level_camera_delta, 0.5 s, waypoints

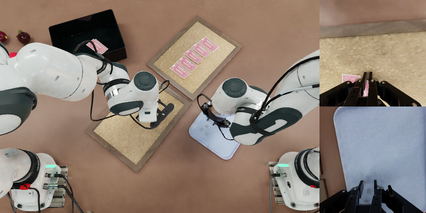R 215 1011 297, 0 100 0, 73 0 -68, 29. L -63 1020 329, -2 100 0, -67 -1 -74, 10. Camera 1038, -1 94 34, 100 1 0

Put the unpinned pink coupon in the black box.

R500500500500500500499 L476499513499502499501
